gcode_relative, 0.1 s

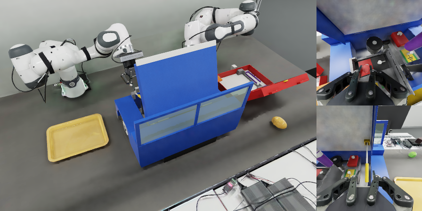R 475 -193 306, 75 1 -66, 1 -100 0, 42. L 510 136 239, 49 -16 -85, -26 -97 4, 26. Camera 1335 -459 1077, -64 29 -71, 41 91 0

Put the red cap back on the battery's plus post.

T1 G91 G1 X0.0 Y0.0 Z0.0 A0.0 B0.0 C0.0 S42.2
T2 G91 G1 X0.1 Y0.3 Z-2.6 A0.2 B-0.1 C-0.2 S0.2
